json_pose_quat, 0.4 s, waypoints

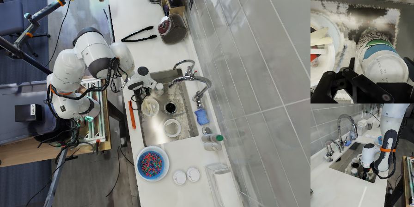R 424 129 76, 0 0 -100, -13 99 0, 82. Camera 433 -297 1244, 4 24 -97, 99 -16 0
{"arm": {"position": [0.424, 0.129, 0.076], "rotation": [0.002, 0.066, -0.998, 0.002], "gripper": 0.082}}

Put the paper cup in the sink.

{"arm": {"position": [0.423, 0.129, 0.176]}}
